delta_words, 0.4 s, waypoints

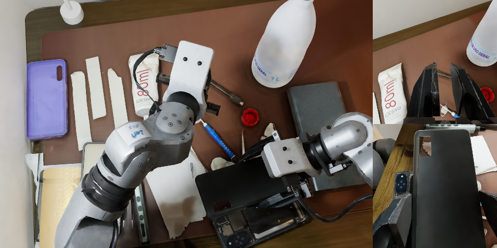R 110 639 116, -74 62 -26, -30 4 95, 73. L 22 574 285, 26 51 82, 95 0 -31, 15. Camera 712, 0 95 32, 100 0 0

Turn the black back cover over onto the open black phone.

R right 11 down 6 near 2 tipaway 4 ccw 3 tipright 6 close 11 L down 4 away 8 tipaway 4 ccw 4 tipleft 3 close 1
